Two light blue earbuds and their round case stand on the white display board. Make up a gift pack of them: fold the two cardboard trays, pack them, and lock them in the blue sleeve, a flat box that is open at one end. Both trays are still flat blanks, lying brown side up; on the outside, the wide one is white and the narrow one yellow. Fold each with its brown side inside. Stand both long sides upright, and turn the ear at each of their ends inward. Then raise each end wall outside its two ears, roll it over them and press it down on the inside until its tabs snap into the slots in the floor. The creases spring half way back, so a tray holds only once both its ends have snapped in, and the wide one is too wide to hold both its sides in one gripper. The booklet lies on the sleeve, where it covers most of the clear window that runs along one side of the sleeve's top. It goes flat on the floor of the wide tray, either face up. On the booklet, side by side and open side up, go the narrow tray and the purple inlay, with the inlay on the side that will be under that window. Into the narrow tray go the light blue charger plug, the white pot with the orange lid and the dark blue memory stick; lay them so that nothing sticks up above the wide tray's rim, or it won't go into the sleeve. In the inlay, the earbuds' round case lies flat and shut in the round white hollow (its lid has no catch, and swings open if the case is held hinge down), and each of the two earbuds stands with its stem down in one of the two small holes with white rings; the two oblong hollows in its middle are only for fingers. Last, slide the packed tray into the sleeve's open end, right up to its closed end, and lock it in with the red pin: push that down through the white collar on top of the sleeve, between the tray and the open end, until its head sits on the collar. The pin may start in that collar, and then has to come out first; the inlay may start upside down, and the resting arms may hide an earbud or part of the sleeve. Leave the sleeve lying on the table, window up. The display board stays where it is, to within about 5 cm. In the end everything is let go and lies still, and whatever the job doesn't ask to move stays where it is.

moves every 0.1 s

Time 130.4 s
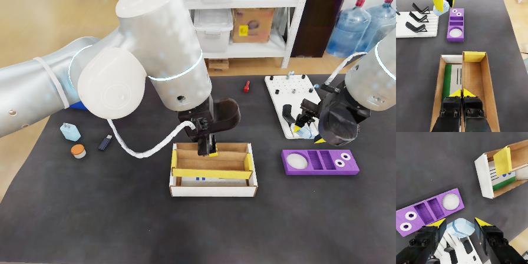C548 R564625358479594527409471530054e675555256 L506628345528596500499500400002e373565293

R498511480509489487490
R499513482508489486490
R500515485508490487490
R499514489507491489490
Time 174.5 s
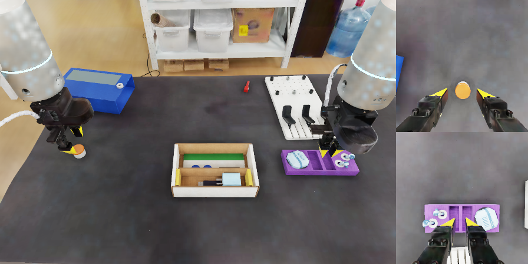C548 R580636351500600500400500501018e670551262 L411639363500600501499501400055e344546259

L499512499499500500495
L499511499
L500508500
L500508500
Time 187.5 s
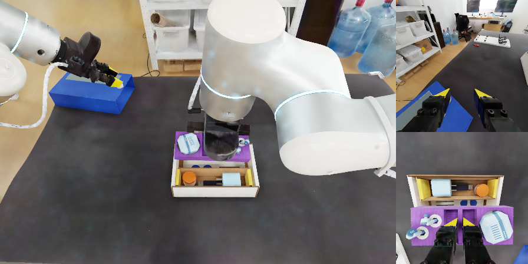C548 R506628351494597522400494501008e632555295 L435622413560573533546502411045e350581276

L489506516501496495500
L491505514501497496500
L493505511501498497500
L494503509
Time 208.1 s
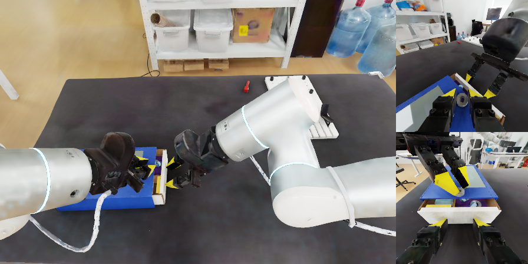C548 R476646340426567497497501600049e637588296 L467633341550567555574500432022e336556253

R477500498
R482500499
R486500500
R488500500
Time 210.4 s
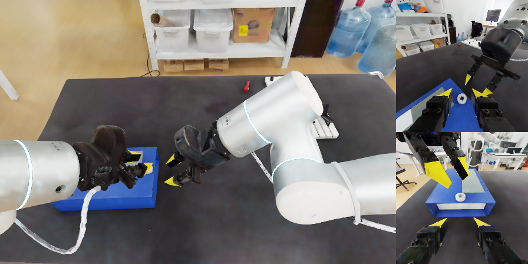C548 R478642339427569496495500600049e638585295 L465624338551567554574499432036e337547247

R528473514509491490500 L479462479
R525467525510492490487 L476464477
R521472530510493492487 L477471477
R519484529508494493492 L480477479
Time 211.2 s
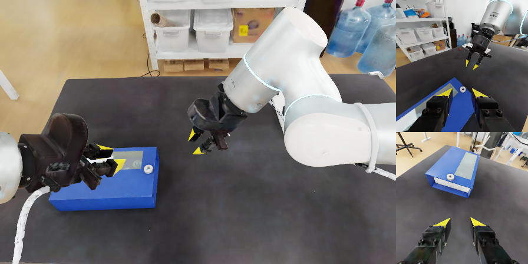C548 R493634356448585498471484594037e638571295 L455609328550567555574500433036e343523228

R518496533508493491500
R516495530507495493500
R517496531507495492500
R520498534509492490500
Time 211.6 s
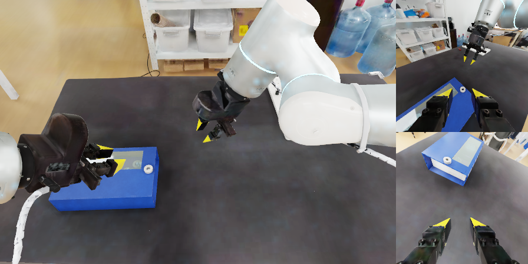C548 R500634367459591502457479588037e634566297 L455608328550567555574500433036e343523228

R516497530507494492500
R517498530507495492500
R519499532508493490500
R516499528507494491500
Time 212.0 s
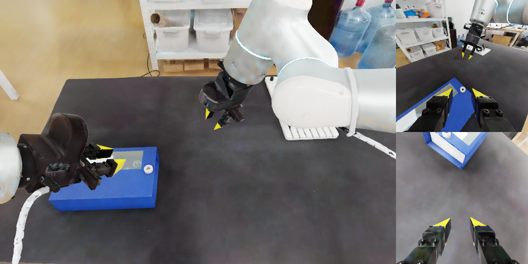C548 R507634379470595509445476580037e630563298 L456608328550567555574500433036e343523228

R515499529507494491500
R518500531508493490500
R515500527506495492500
R516500527506494492500
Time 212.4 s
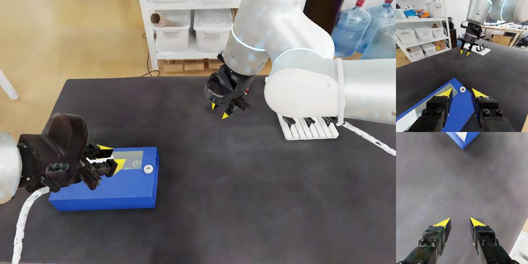C548 R512633388480597515436475573037e626561299 L456608328550567555574500433036e343523228

R519501531508492490500
R516501527507494491500
R517502527506495491500
R518501530507493490500
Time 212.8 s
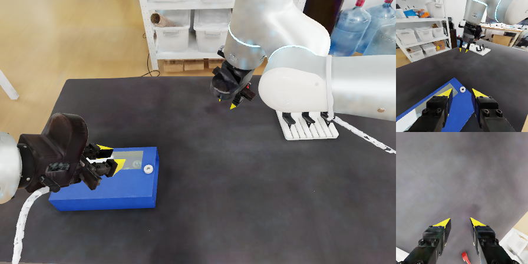C548 R519633399490597523426477563037e622560300 L456608328550567555574500433036e343523228

R516501526506494492500
R517501527507494492500
R519501531508493490500
R517502526506494491500
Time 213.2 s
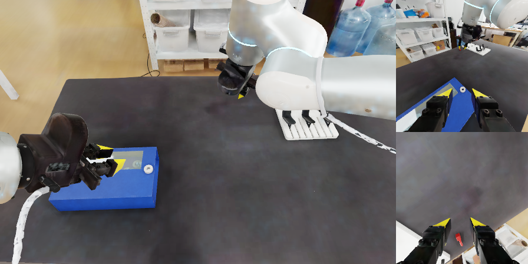C548 R526633411500594533416482551037e619560301 L456608328550567555574500433036e343523228

R517502526506494491500
R519500530508493490500
R517501526507494492500
R518504525506494492500
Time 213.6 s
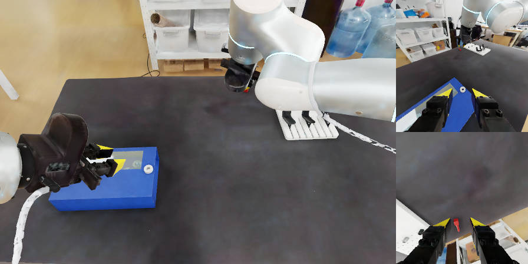C548 R532633422507590543409488540037e617561302 L456608328550567555574500433036e343523228

R518504526506494492500
R518505525506495492500
R513505516503497495500
R510508511503498496500
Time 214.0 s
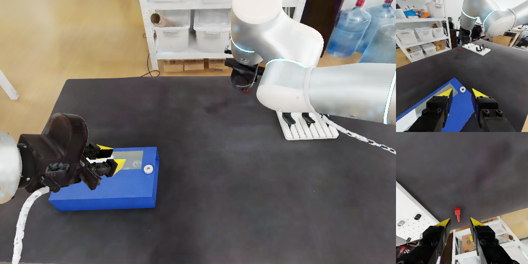C548 R536634429511586549406493534037e616563303 L456608328550567555574500433036e343523228

R508508511503497496500
R508511509503497495500
R508510508502498496500
R507508506501498497500
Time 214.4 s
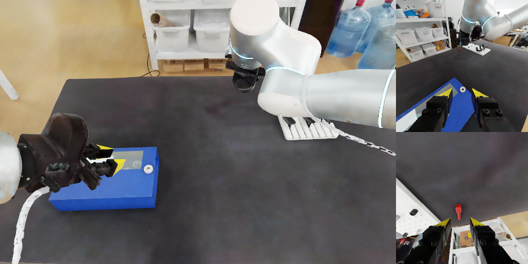C548 R538636433514583554404497529037e615565303 L456608328550567555574500433036e343523228

R506505506501499498500
R505504505502499498500
R504505505502499498500
R505506504501499498500
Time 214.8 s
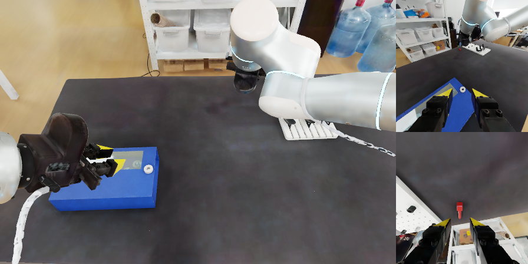C548 R539637435515582556404499527037e615566303 L456608328550567555574500433036e343523228

R505506504501499498500
R504503503
R503502501
R502501500
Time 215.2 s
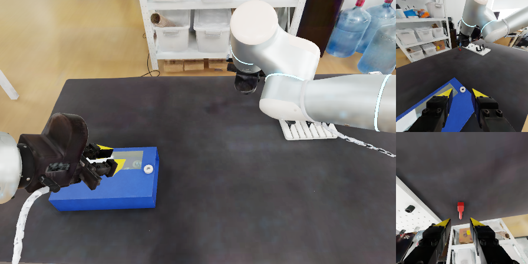C548 R540638436515581557404500526037e615567304 L456608328550567555574500433036e343523228

R502501500
R502501500
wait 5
R499505496500502500500
R497510493500504500500
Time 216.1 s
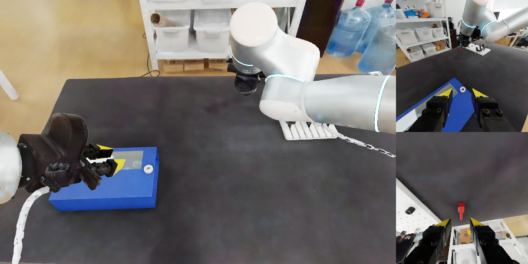C548 R541639435517581557404500529037e615567304 L456608328550567555574500433036e343523228

R497510493
R496511496500500500495
R497511498500500500495
R499514499
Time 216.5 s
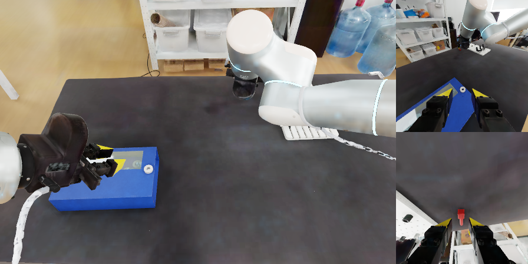C548 R540643434517581557404500530032e614568304 L456608328550567555574500433036e343523228

R499510499
R499508500
R499506500
R499508500
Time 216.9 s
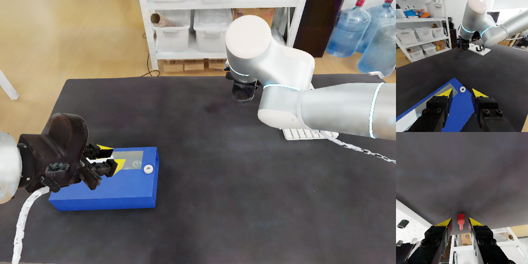C548 R540645434517581556404500530032e614569304 L456608328550567555574500433036e343523228

R499508500
R500508500
R500507500
R500505500500500500468
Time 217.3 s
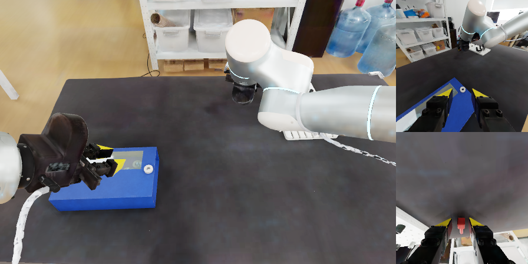C548 R540647434517581556404500529032e614570304 L456608328550567555574500433036e343523228

R499503500500500500468
R499501499500500500481
R499501499499500500487
R499501499499500500487
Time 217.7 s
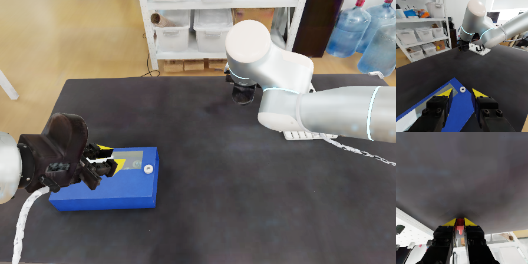C548 R540648434517581556404500529013e614570304 L456608328550567555574500433036e343523228

R499501500500501500487
R498501500
hold
hold
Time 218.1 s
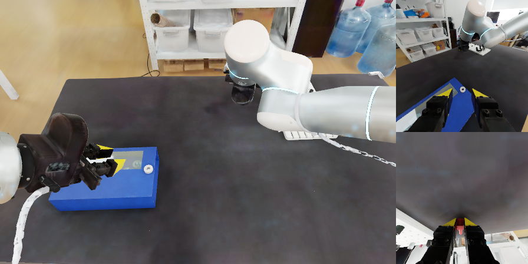C548 R540648434518581556405500530013e613570304 L456608328550567555574500433036e343523228

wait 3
R500481499
R500461499
R498442501496503506490
R497433502492507512490
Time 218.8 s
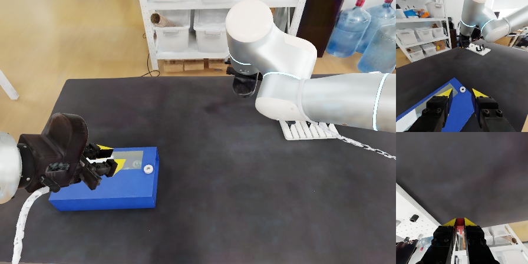C548 R540638432517585549406500533013e613565303 L456608328550567555574500433036e343523228

R490431497492510515490
R483434490492510516490
R476452481493508514490
R475466477494507512490
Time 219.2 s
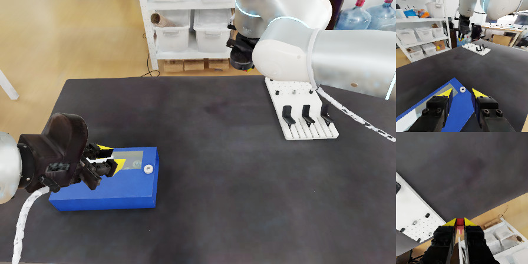C548 R534620426506593536412488546013e612558302 L456608328550567555574500433036e343523228

R478479476494506509490
R477485475493505509490
R476487473493505510490
R477488474494506510490
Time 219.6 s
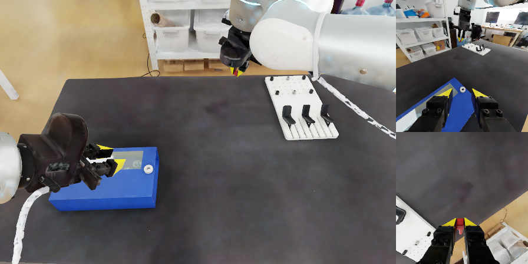C548 R525617415497597525419483555013e612555302 L456608328550567555574500433036e343523228

R477489473494506509490
R478491472493506509490
R479491473493505509490
R479490474493505510490
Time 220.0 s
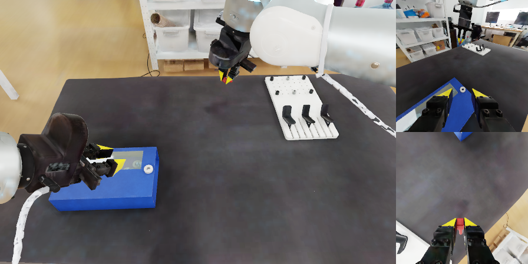C548 R516616403486598516426480564013e614555301 L456608328550567555574500433036e343523228

R478490473493506510490
R479491474494506509490
R478491473493505509490
R478491471493506510490
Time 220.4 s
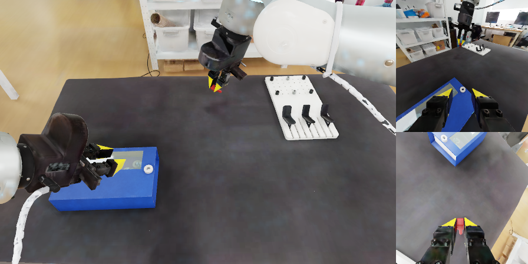C548 R507615392475597507435478573013e617555301 L456608328550567555574500433036e343523228

R480491474493506510490
R480492473493505509490
R479492473493506510490
R479492473494505509490
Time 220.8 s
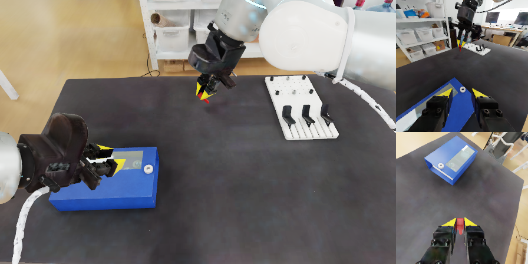C548 R499613383465594500444479580013e620557300 L456608328550567555574500433036e343523228

R480493472493505509490
R478492471493506510490
R479493472493506509490
R480494470493505509490
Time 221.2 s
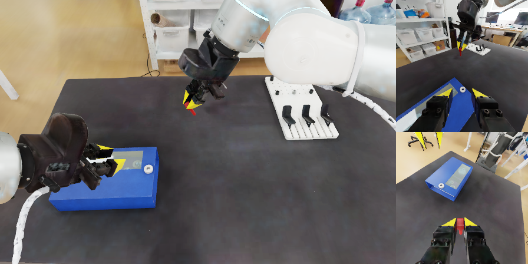C548 R489612371452587494455482587013e624560300 L456608328550567555574500433036e343523228

R478493470493506510490
R479495471493505509490
R479496470492504509490
R477496469492505510490
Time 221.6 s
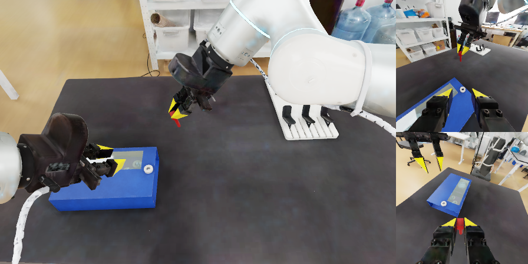C548 R480610360440579489465486593013e627564299 L456608328550567555574500433036e343523228

R479496470493505509490
R479498468493505508490
R477497468492506509490
R478499469493505509490
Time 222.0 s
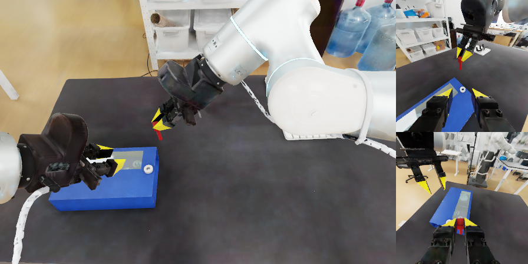C548 R471608349429569487476493597013e629569299 L456608328550567555574500433036e343523228

R483507473494504508490
R487513478494503506490
R491515482494503505490
R492512487496503504490
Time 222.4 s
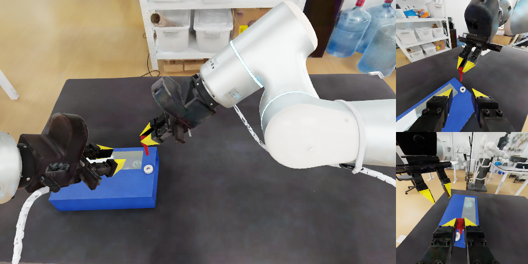C548 R465611342422561486482498598013e629574300 L456608328550567555574500433036e343523228

R494509490497502503490
R496507492498501502490
R498506496
R500506499
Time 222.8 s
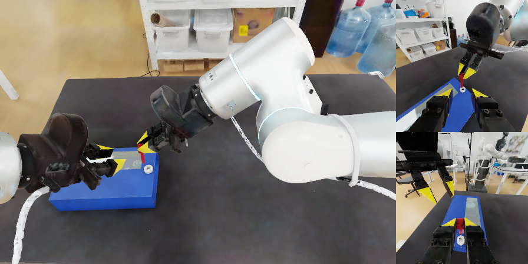C548 R464614339421559486483500599013e629577300 L456608328550567555574500433036e343523228

R501505501
R501505501
R501504501
R500505501
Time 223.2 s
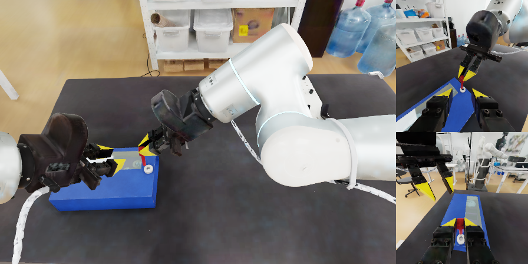C548 R464617339421559486483501599013e629578300 L456608328550567555574500433036e343523228

R500503501
hold
R501498502
R501498502
R501498502
R501498501
R501498501
R500498501
R500498501
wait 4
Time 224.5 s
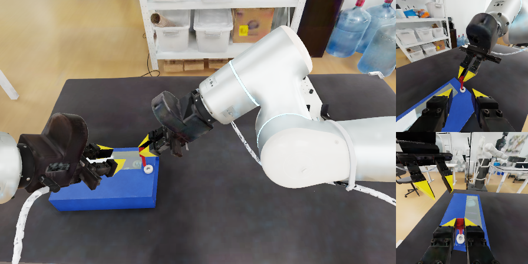C548 R464617339421559486483500599013e629578300 L456608328550567555574500433036e343523228

hold
R502505500500500497490
R504510500500500494490
R503511501500500495490
R501510501
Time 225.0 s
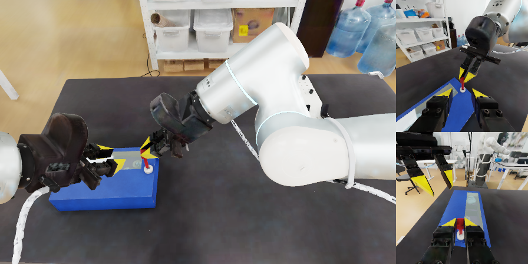C548 R465619339423563486483501599013e629576300 L456608328550567555574500433036e343523228

R500511501
R500511500
R500516499
R500520499
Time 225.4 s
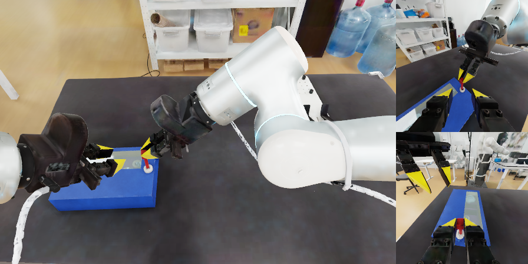C548 R464621340423563487483500599013e628577300 L456608328550567555574500433036e343523228

R501521498
R502525497
R503527497
R503529497498500498490
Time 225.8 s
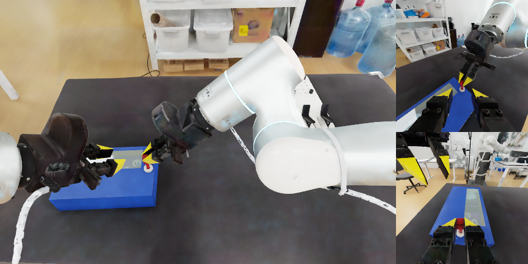C548 R465626340423563487483501599013e628579300 L456608328550567555574500433036e343523228

R501517498
R500511498
R500510498
R500510498
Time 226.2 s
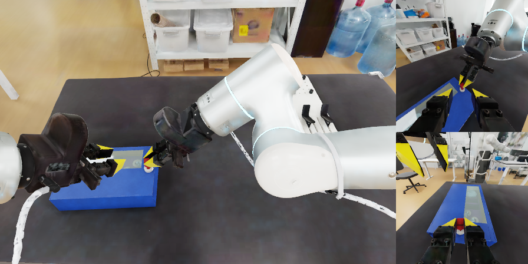C548 R465629340423563487483501599013e628581300 L456608328550567555574500433036e343523228

R500510498
R500508498
R500506498
R500505498
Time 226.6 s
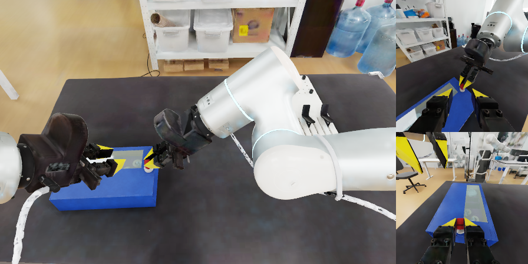C548 R465631340423563487483501599013e628581300 L456608328550567555574500433036e343523228

R500505498
R500503498
R500502499
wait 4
R500501499
R500502499
R500502499500500500515
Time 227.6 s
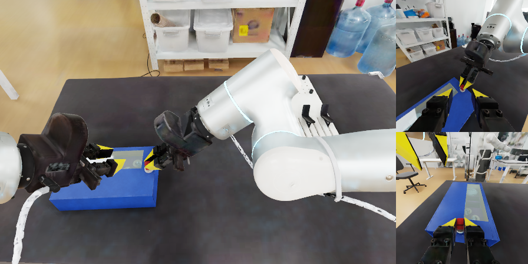C548 R465632339424563486483501599014e628582300 L456608328550567555574500433036e343523228

R499501500500500500515
R499501500500500500513
hold
hold
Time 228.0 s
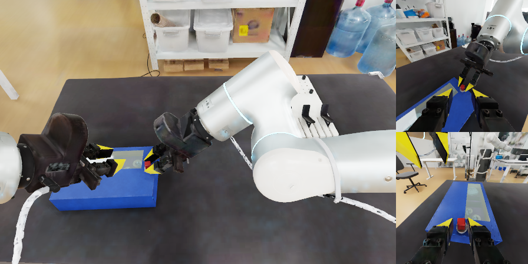C548 R465632339424563486483501599027e628581300 L456608328550567555574500433036e343523228

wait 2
R508484502
R515468503
R526457507
R532455509
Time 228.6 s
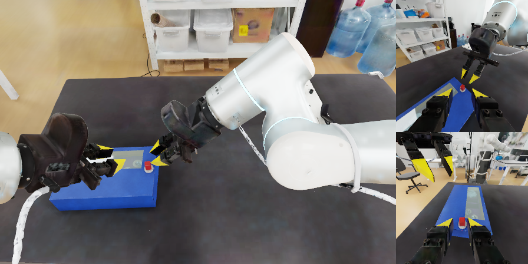C548 R471623340424564485483502598027e633578298 L456608328550567555574500433036e343523228

R536458509
R537458509
R523472507
R510485505
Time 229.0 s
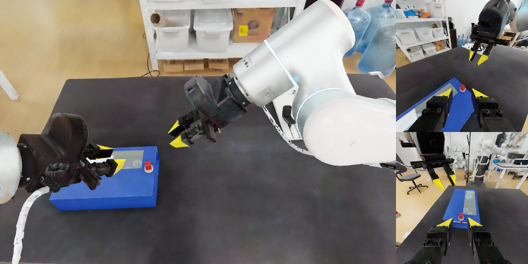C548 R482611342424563486483501599027e642573293 L456608328550567555574500433036e343523228

R502498499
hold
hold
hold
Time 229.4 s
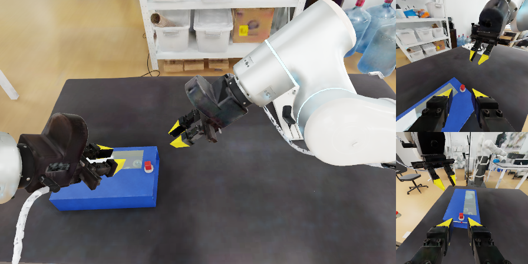C548 R482611342424563486483501599027e642573293 L456608328550567555574500433036e343523228

hold
hold
hold
hold
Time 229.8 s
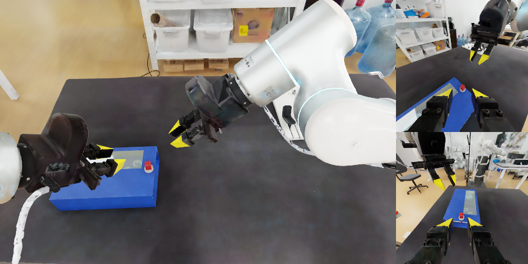C548 R482611342424563486483501599027e643573293 L456608328550567555574500433036e343523228

hold
hold
hold
hold
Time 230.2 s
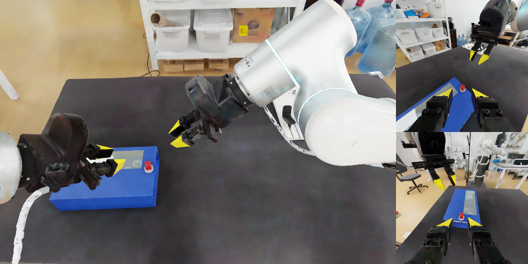C548 R482611342424563486483501599027e643573293 L456608328550567555574500433036e343523228

hold
hold
hold
